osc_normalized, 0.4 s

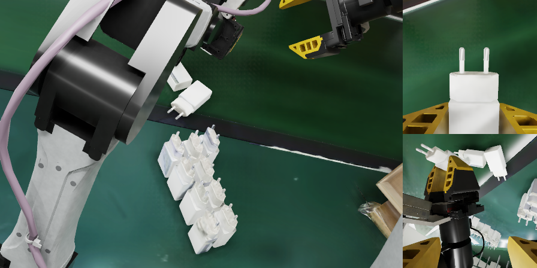R 407 -76 228, 12 64 -76, -79 -41 -46, 55. L 484 11 115, 68 -35 -64, -48 -88 -2, 34. Camera -173 159 704, 58 -18 -79, 6 -96 27

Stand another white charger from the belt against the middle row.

[-0.005, 0.003, -0.002, -0.006, -0.002, 0.006, -0.20, -0.130, -0.039, 0.032, -0.077, -0.301, -0.287, 1.00]
